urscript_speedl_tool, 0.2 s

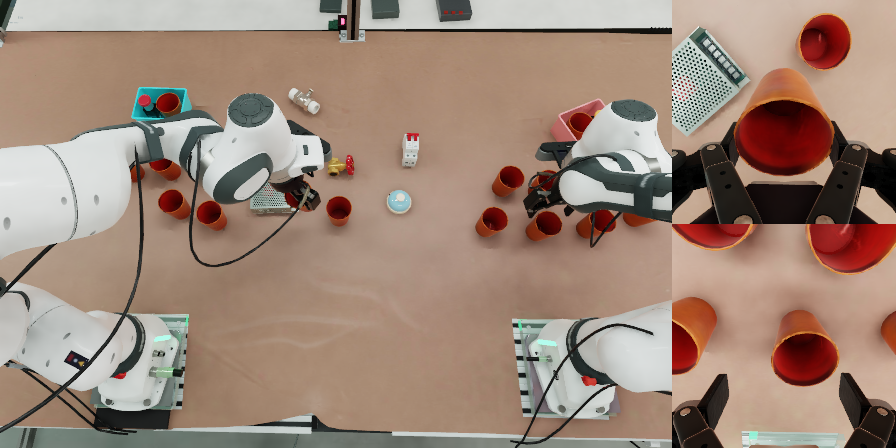R 513 943 345, 2 99 -17, 100 -1 4, 88. L -99 868 362, 12 99 0, 79 -9 -61, 69. Camera 1061, -1 95 32, 100 1 0

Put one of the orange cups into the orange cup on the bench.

speedl(in_tool([-0.004, 0.049, 0.056, -0.01, 0.00, 0.00]), a=5) # right
rq_move(0) # right
speedl(in_tool([0.093, 0.116, 0.036, -0.01, 0.04, 0.18]), a=5) # left
rq_move(172) # left
